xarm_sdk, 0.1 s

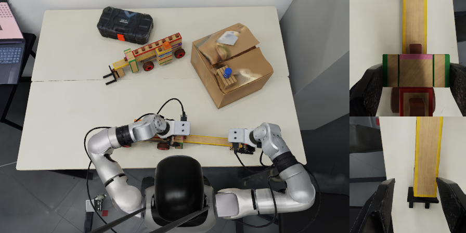R 206 -226 121, -1 34 -94, 100 -7 -4, 46. L 245 -8 116, -6 -51 -86, -99 10 0, 63. Camera 14 3 1034, 32 0 -95, -2 -100 -1
right.set_servo_cartesian([206.1, -226.0, 120.6, -177.5, -20.0, 84.9])
right.set_gripper_position(471)
left.set_servo_cartesian([244.9, -8.3, 116.0, 179.7, -31.1, -95.7])
left.set_gripper_position(653)

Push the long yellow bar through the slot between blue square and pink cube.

right.set_servo_cartesian([219.1, -243.4, 137.5, -190.2, -32.0, 93.7])
right.set_gripper_position(22)
left.set_servo_cartesian([244.9, -8.3, 116.1, 179.7, -31.1, -95.7])
left.set_gripper_position(236)
